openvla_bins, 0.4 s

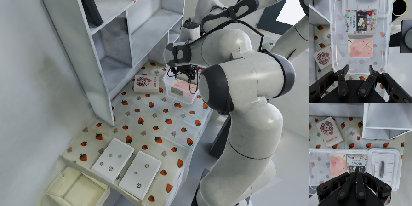R 230 -319 1215, -8 56 82, 46 -71 53, 1. L 160 -136 1098, 3 55 83, 88 38 -29, 75. Camera 989, 0 -60 -80

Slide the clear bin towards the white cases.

128 128 128 128 128 128 1 128 139 143 128 128 128 219
